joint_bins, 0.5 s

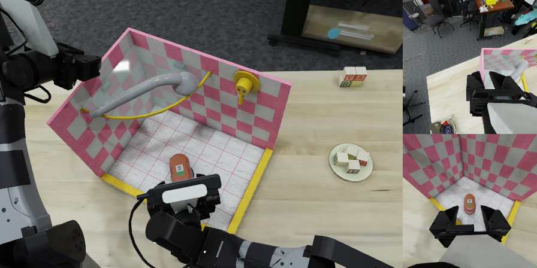R joints 70 104 56 10 49 30, 287 127 112, 89 23 -40, 25 -97 0, 80. L joints 19 102 126 -65 32 30, 463 305 370, 78 -28 -57, -39 -92 -8, 35. Camera 8 7 843, 49 9 -87, 5 -100 -7

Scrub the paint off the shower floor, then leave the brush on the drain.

128 128 128 129 128 128 219 128 128 127 129 128 128 95
